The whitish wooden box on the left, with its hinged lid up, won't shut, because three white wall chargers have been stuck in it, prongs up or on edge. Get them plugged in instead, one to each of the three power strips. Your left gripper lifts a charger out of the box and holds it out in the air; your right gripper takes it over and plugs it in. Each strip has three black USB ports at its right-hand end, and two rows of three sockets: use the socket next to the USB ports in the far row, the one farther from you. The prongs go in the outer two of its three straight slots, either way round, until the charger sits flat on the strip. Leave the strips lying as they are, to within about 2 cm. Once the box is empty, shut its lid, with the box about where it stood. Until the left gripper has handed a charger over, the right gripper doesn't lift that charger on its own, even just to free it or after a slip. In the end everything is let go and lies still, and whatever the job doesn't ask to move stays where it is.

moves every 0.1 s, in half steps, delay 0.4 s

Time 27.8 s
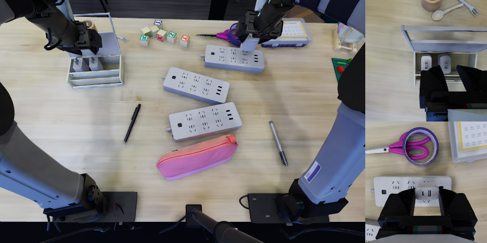C566 R561608378507589545599498489048 L429606361494590543599501512041

R499508492498502501490
R498510490496502501490
R499508492
R499500496
R499498496
R499498496
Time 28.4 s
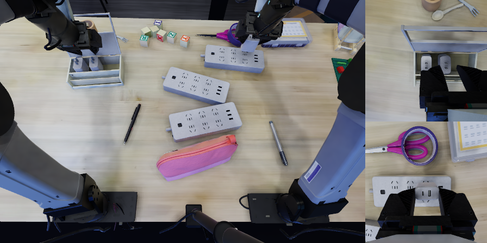C566 R561609377508589544599497488048 L429606361494590543599501512041

R499498496
R499500496
hold
R499500496
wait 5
R499500496499506504490
R499498496500512506490
R499498496500510506490
